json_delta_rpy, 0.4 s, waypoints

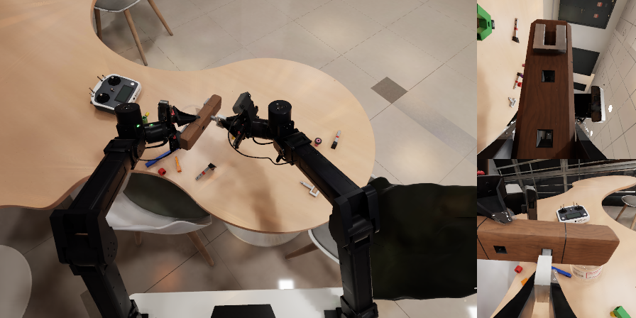R 536 40 212, 36 91 -18, 89 -40 -22, 12. L 517 122 226, 33 -92 -20, 18 -14 97, 52. Camera 48 6 877, 48 -1 -88, -3 -100 -1

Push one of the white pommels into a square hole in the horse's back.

{"right": {"position": {"x": 6.5, "y": 13.9, "z": 1.1}, "rotation": {"roll": -0.1, "pitch": 0.2, "yaw": 0.0}, "grip": 0.00}, "left": {"position": {"x": -0.6, "y": -1.4, "z": 0.0}, "rotation": {"roll": 0.1, "pitch": 0.4, "yaw": -0.2}, "grip": 0.46}}
